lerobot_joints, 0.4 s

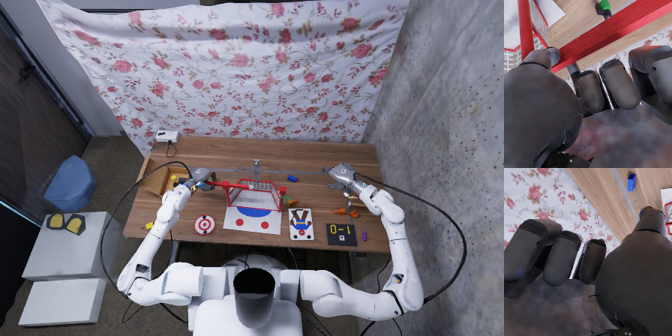R joints -83 -70 37 -107 -24 34 20, 519 -346 322, 40 13 -91, -86 -28 -42, 64, tips -47 -125 238, -48 -203 238, -13 -139 139, 5 -144 129, 24 -149 124. L joints 61 52 -2 -128 33 9 -37, 530 209 235, 15 -26 -95, 99 9 13, 9, tips -50 158 220, -51 176 222, -25 148 130, -6 152 122, 13 163 111. Camera -184 -19 1426, 56 3 -82, 3 -100 -1
{"right_j1.pos": -83.2, "right_j2.pos": -69.9, "right_j3.pos": 36.9, "right_j4.pos": -106.6, "right_j5.pos": -23.7, "right_j6.pos": 33.9, "right_j7.pos": 19.8, "right_grip.pos": 68, "right_thumb_x.pos": -47.2, "right_thumb_y.pos": -124.8, "right_thumb_z.pos": 237.8, "right_index_x.pos": -48.0, "right_index_y.pos": -202.9, "right_index_z.pos": 238.4, "right_middle_x.pos": -12.9, "right_middle_y.pos": -138.7, "right_middle_z.pos": 139.4, "right_ring_x.pos": 4.9, "right_ring_y.pos": -143.6, "right_ring_z.pos": 129.3, "right_little_x.pos": 24.0, "right_little_y.pos": -148.7, "right_little_z.pos": 123.8, "left_j1.pos": 61.5, "left_j2.pos": 52.2, "left_j3.pos": -2.3, "left_j4.pos": -127.8, "left_j5.pos": 32.5, "left_j6.pos": 8.7, "left_j7.pos": -36.7, "left_grip.pos": 10, "left_thumb_x.pos": -50.1, "left_thumb_y.pos": 158.4, "left_thumb_z.pos": 220.0, "left_index_x.pos": -51.4, "left_index_y.pos": 176.4, "left_index_z.pos": 221.9, "left_middle_x.pos": -24.9, "left_middle_y.pos": 147.9, "left_middle_z.pos": 130.1, "left_ring_x.pos": -5.6, "left_ring_y.pos": 151.8, "left_ring_z.pos": 121.9, "left_little_x.pos": 12.6, "left_little_y.pos": 162.6, "left_little_z.pos": 111.0}

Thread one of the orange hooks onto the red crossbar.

{"right_j1.pos": -83.2, "right_j2.pos": -69.9, "right_j3.pos": 36.9, "right_j4.pos": -106.6, "right_j5.pos": -23.7, "right_j6.pos": 33.9, "right_j7.pos": 19.8, "right_grip.pos": 68, "right_thumb_x.pos": -47.2, "right_thumb_y.pos": -124.7, "right_thumb_z.pos": 237.8, "right_index_x.pos": -48.2, "right_index_y.pos": -203.5, "right_index_z.pos": 238.3, "right_middle_x.pos": -12.9, "right_middle_y.pos": -138.7, "right_middle_z.pos": 139.4, "right_ring_x.pos": 4.9, "right_ring_y.pos": -143.6, "right_ring_z.pos": 129.3, "right_little_x.pos": 24.0, "right_little_y.pos": -148.7, "right_little_z.pos": 123.8, "left_j1.pos": 59.9, "left_j2.pos": 51.3, "left_j3.pos": 1.1, "left_j4.pos": -130.0, "left_j5.pos": 34.4, "left_j6.pos": 11.3, "left_j7.pos": -37.5, "left_grip.pos": 0, "left_thumb_x.pos": -50.2, "left_thumb_y.pos": 158.3, "left_thumb_z.pos": 220.1, "left_index_x.pos": -51.1, "left_index_y.pos": 175.8, "left_index_z.pos": 221.7, "left_middle_x.pos": -24.9, "left_middle_y.pos": 147.9, "left_middle_z.pos": 130.0, "left_ring_x.pos": -5.6, "left_ring_y.pos": 151.8, "left_ring_z.pos": 121.9, "left_little_x.pos": 12.6, "left_little_y.pos": 162.6, "left_little_z.pos": 111.0}
